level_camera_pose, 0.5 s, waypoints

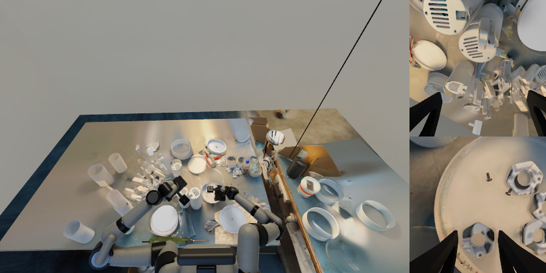R 56 1207 525, -42 91 4, 9 0 100, 41. L -187 917 447, -1 94 35, -72 23 -65, 89. Camera 1234, -2 72 69, 100 2 0
R514802381458591504509500600041 L453729362499594535428523435089

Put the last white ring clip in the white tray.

R517798385457590511522498598042
